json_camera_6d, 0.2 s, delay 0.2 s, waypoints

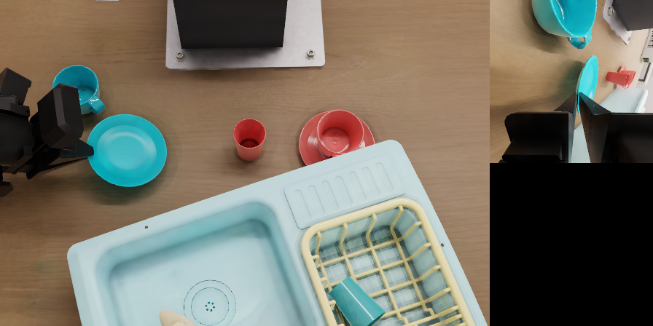R -198 -13 793, 69 11 72, 69 -40 -60, 2. Camera 787, 0 -36 -93
{"arm": {"position": [-0.198, -0.013, 0.793], "rotation": [-0.217, -0.910, 0.353, 0.695, -0.398, -0.599], "gripper": 0.002}}

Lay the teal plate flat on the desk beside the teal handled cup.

{"arm": {"position": [-0.188, -0.011, 0.803], "rotation": [-0.208, -0.918, 0.339, 0.689, -0.383, -0.615], "gripper": 0.000}}
